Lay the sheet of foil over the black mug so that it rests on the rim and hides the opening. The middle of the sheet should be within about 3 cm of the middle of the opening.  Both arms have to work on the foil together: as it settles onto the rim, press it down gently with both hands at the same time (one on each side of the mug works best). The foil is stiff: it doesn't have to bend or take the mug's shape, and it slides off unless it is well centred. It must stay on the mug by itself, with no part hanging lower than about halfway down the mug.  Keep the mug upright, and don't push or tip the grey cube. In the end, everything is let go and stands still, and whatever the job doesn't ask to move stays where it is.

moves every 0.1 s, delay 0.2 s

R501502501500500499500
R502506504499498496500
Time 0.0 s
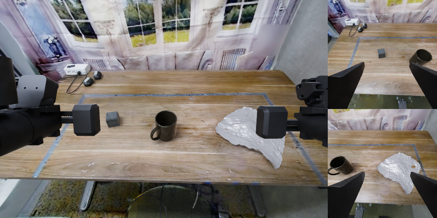C547 R566570311498563577600502501086 L443568312501563578600503496086

R504513507498496491500
R507519510497494487500
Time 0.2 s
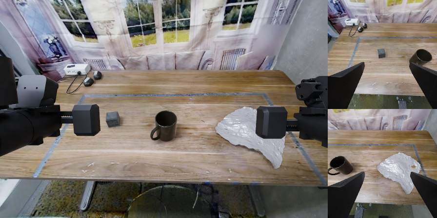C547 R566570311498563577600502501086 L443568312501563578600503496086

R510524513497492484500
R511529514496490481500
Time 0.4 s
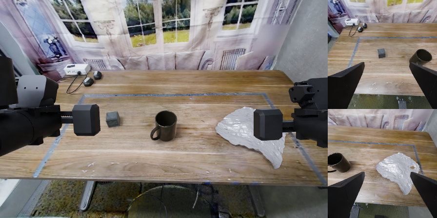C547 R567574313499565576600495505086 L443568312501563578600503496086

R512534514494489478500
R513537513493488477500
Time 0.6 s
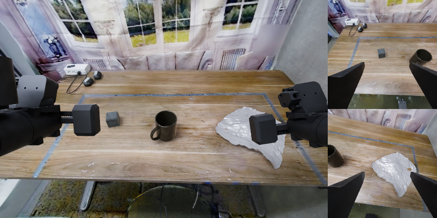C547 R569579315502566575598484512086 L443568312501563578600503496086

R514540511493487476500
R515540509492486475500
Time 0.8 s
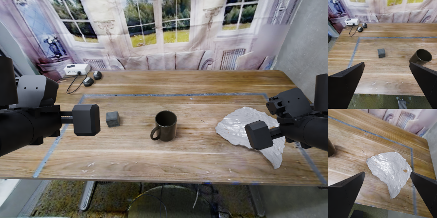C547 R571584317505568573595473518086 L443568312501563578600503496086

R515540507491486476500
R515540505491486477500
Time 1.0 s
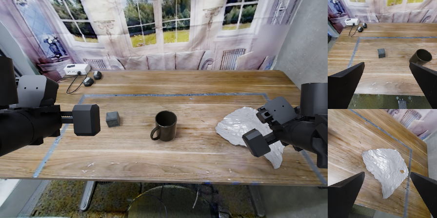C547 R574592319509570571587460529086 L443568312501563578600503496086

R514539502491486478500
R512536500490486479500
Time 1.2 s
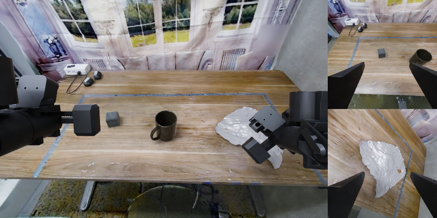C547 R577603320515573567572446543086 L443568312501563578600503496086

R512532498490488481500
R510527497492489484500
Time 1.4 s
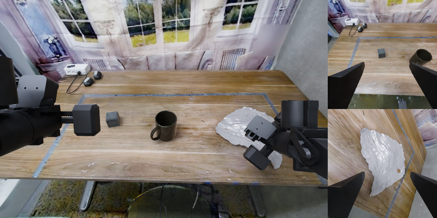C547 R580611320519575564559439553086 L443568312501563578600503496086

R508522497494491487500
R506517498495493491500
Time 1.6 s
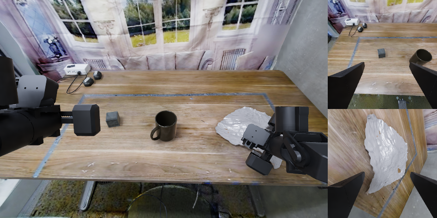C547 R583617320523576561546437562086 L443568312501563578600503496086

R504509498497496495500
R502503499
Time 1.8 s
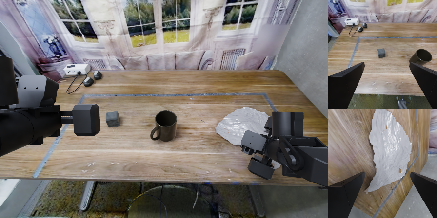C547 R584621319525577559537436567086 L443568312501563578600503496086

hold
hold
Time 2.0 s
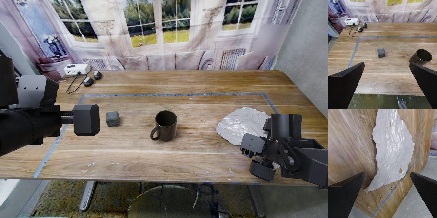C547 R585623318526577558534436569086 L443568312501563578600503496086

hold
hold
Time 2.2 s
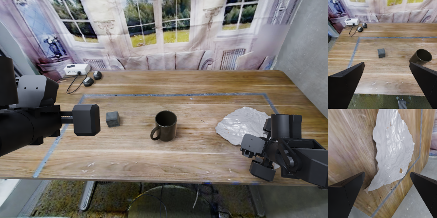C547 R585623318526577558534436569086 L443568312501563578600503496086

R501505502500500499482 L500500500500500500460
R501510504500500499482 L500500500500500500460
R503513505500501499478 L499500500500500500460
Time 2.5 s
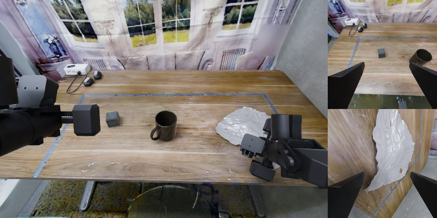C547 R585623319526577559534436569080 L443568312501563578600503496079

R503512504500501500490 L500500500500500500460
R503512504500500500478 L501500500500500500472
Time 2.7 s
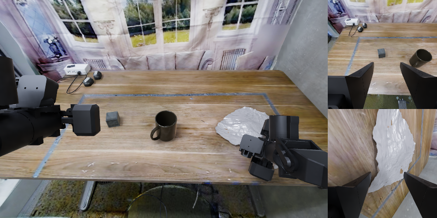C547 R585625319527577559533436569061 L443568312501563578600503496039

R503511505 L500500500500500500484
R502508504500500500493
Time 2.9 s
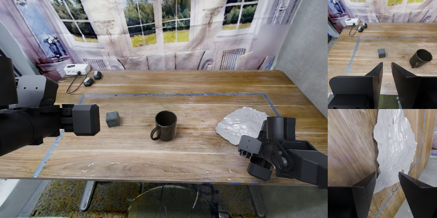C547 R586628320527576558533435569044 L443568312501563578600503496008

R502507504500501500505
R502506505500500500494
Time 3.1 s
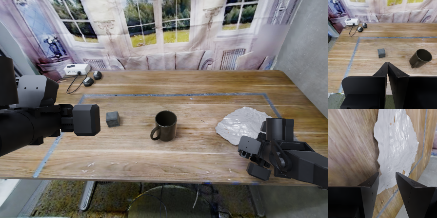C547 R587630321528576559533435569036 L443568312501563578600504496000

R502506506
R502504503
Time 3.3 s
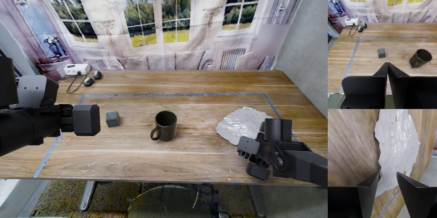C547 R587631322528576558533436569035 L443568312501563578600504496000

R501504503
R502504504
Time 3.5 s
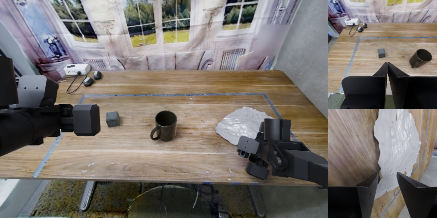C547 R587632323528576558533435569035 L443568312501563578600504496000

R502505505
R502504504
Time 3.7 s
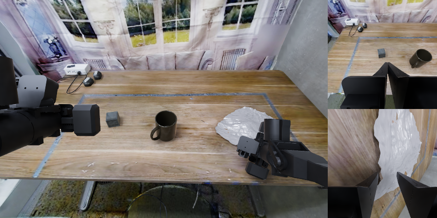C547 R588633323528576558533436569035 L443568312501563578600504496000

R501502503
R501502503
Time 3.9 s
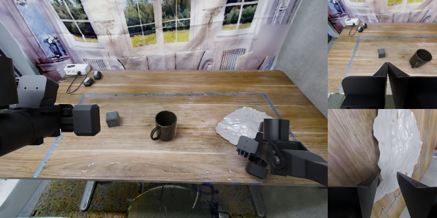C547 R588634324528576558533436569035 L443568312501563578600504496000

R501502503
R502504503
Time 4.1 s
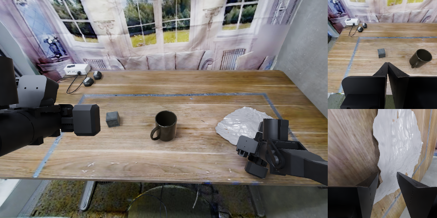C547 R588635325528576558533436569035 L443568312501563578600504496000

R502503502
R501502503
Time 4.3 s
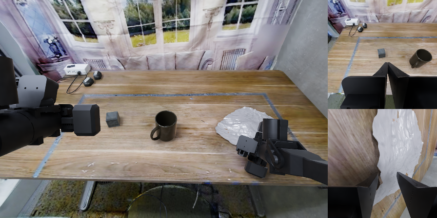C547 R588635325527576558533436569035 L443568312501563578600504496000

R501502503
R501502503
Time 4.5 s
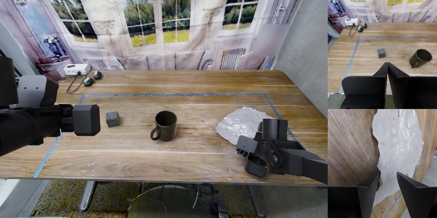C547 R589636325528576558533436569035 L443568312501563578600504496000

R500502500500500500494
R499502498500500500494
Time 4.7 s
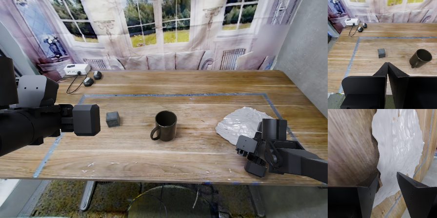C547 R589636326527576558533436569035 L443568312501563578600504496000

R498503497500500500491
R499502498500500500495
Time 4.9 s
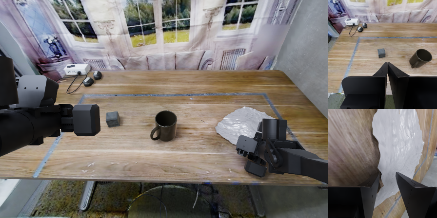C547 R589637326527576558533436569029 L443568312501563578600504496000

R499502498500500500492
R499503497
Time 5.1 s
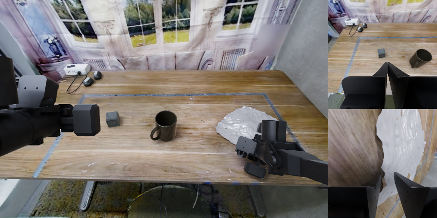C547 R589637325527576558533436569022 L443568312501563578600504496000

R499502498500500500483
R500501499500500500486
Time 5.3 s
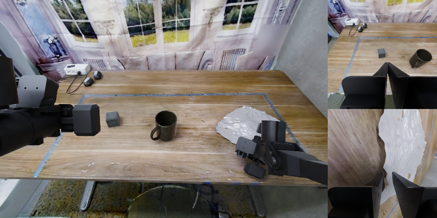C547 R588637325527576558533436569017 L443568312501563578600504496000

R500499501501500500495
hold
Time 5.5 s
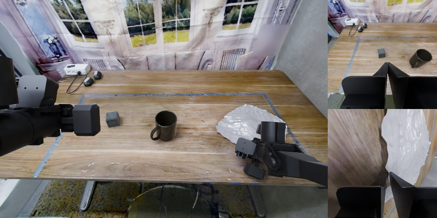C547 R588638325527576558533436569006 L443568312501563578600504496000

hold
hold
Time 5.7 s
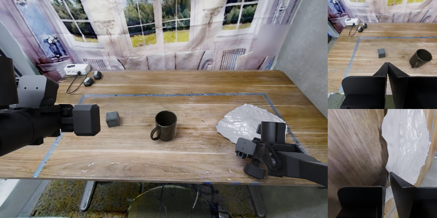C547 R588638325527576559533435569004 L443568312501563578600504496000

hold
hold
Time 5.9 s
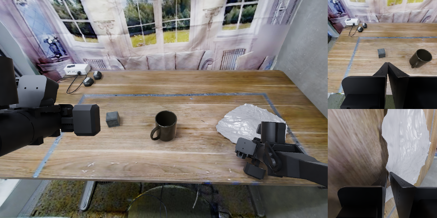C547 R588638325527576559533435568004 L443568312501563578600504496000

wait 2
R494479500501499500496
R488457501502497500496
R476450504504494500496
R466455504506491500496
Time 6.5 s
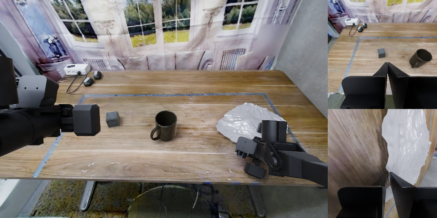C547 R588636325527576559533435569004 L443568312501563578600504496000

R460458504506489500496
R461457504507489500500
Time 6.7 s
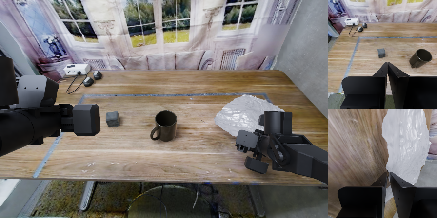C547 R582623326524574563529432568002 L443568312501563578600504496000

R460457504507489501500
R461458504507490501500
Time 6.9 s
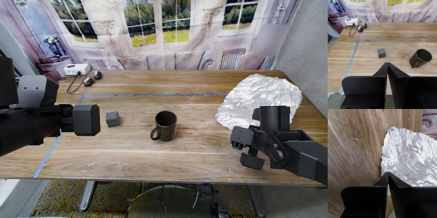C547 R574615326519571568524430567000 L443568312501563578600504496000

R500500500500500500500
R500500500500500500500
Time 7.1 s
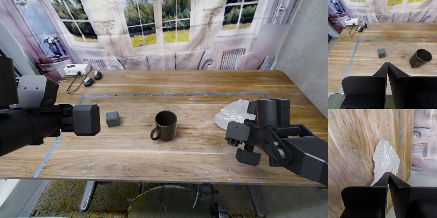C547 R566607327513568573520427565000 L443568312501563578600504496000

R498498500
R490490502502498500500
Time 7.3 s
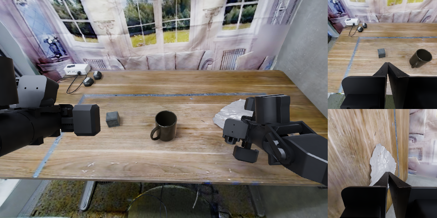C547 R564604328511566574519425564000 L443568312501563578600504496000

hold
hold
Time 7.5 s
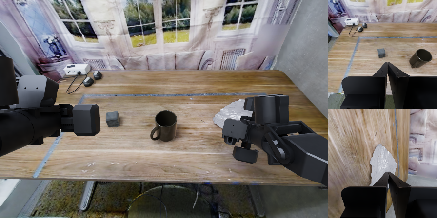C547 R564604328511567574518426564000 L443568312501563578600504496000

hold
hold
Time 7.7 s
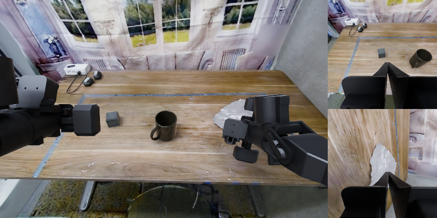C547 R564604328512566574519426564000 L443568312501563578600504496000

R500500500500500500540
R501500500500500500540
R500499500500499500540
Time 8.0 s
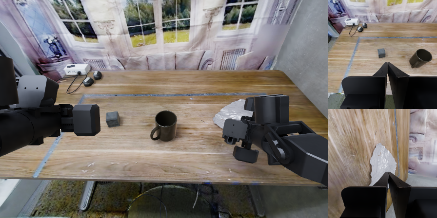C547 R564605328512566574519426564004 L443568312501563578600504496000

R500500500500500500530
R500500500500500500512
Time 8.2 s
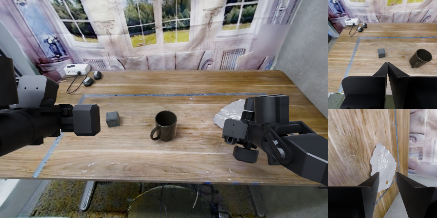C547 R564605328512566574519426564039 L443568312501563578600504496000

R500500500500500501505
hold
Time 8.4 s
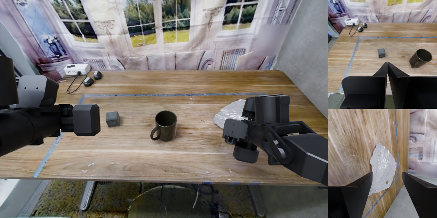C547 R564605328512567574519426564055 L443568312501563578600504496000

hold
hold
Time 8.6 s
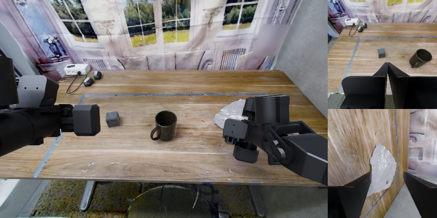C547 R564605328512567574519426564060 L443568312501563578600504496000

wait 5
R513512505497503499500
R542537514491512499500
R566558517487518499500
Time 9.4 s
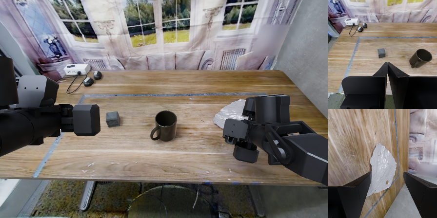C547 R565605328512567573520426564060 L443568312501563578600504496000

R560552510489516499500
R530525503495508500500
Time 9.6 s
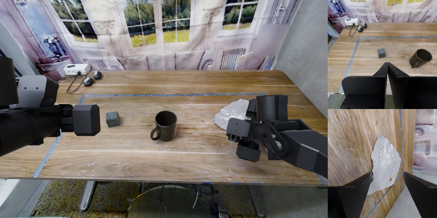C547 R574613331519572567525430567060 L443568312501563578600504496000

R505505501
hold
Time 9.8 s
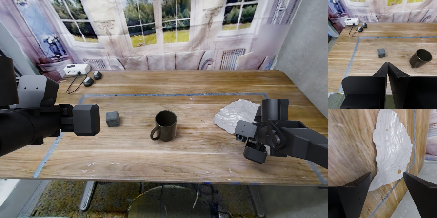C547 R585623332526576560532435569060 L443568312501563578600504496000

hold
hold
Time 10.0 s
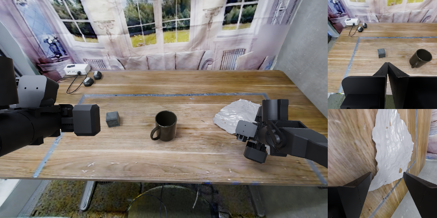C547 R585623333526576560532435569060 L443568312501563578600504496000

hold
R501506501499500500491
R503511504500500500491
R504514505500500500491
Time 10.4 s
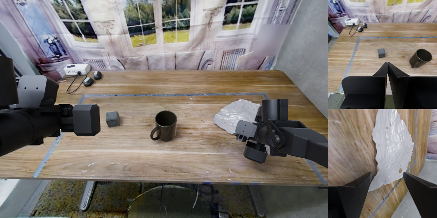C547 R585623333526576559532435569056 L443568312501563578600504496000

R504513505500500500493
R503507503
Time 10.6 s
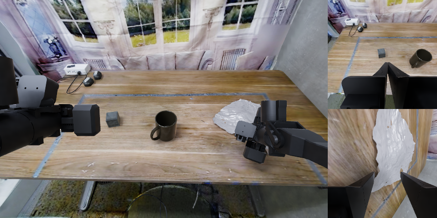C547 R586625334526576559533435569047 L443568312501563578600504496000

R502508503500500500496
R502509504500500500494
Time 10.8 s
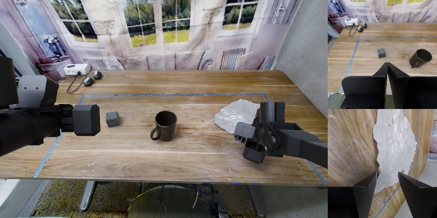C547 R587628334526576559533435569042 L443568312501563578600504496000

R502508504
R502507504
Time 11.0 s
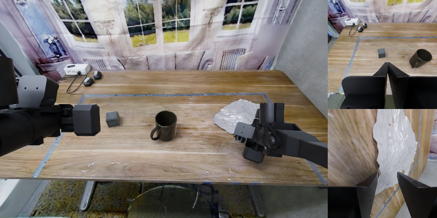C547 R587629335526576560533435568036 L443568312501563578600504496000

R502506505
R502506505
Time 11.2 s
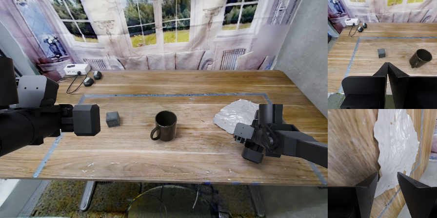C547 R587630336526576559533435569037 L443568312501563578600504496000

R502503503
R502503503
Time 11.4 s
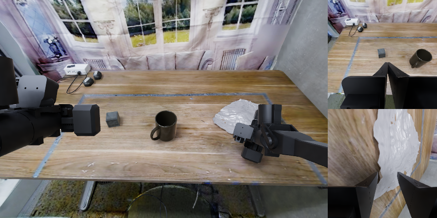C547 R588632337526576559533435569037 L443568312501563578600504496000

R502504504
R502505504
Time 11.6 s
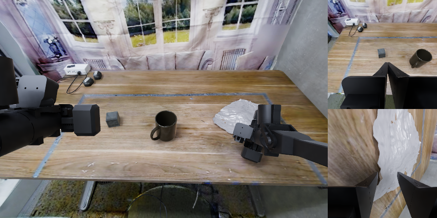C547 R588632337526576559533435569037 L443568312501563578600504496000

R501504504
R501503503
